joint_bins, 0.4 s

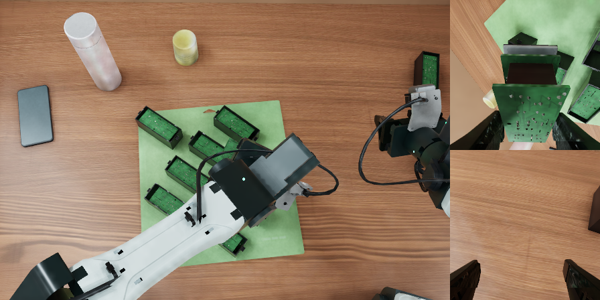R joints -16 83 40 2 -19 -17, 382 -307 123, 78 12 -61, 15 -99 -1, 69. L joints -53 91 69 -45 -27 70, 280 6 172, 58 2 -82, -73 46 -51, 34. Camera 45 49 863, 35 -1 -94, -2 -100 1

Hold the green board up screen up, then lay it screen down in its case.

122 162 162 133 147 144 204 119 138 117 135 122 135 62
